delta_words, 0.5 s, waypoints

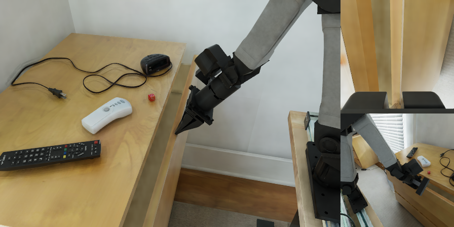R 22 511 554, -63 77 10, 76 63 -14, 0. Camera 476, 0 63 78, 100 0 0

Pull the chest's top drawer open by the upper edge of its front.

R right 27 up 17 near 7 tipnear 3 cw 2 tipright 16 open 54
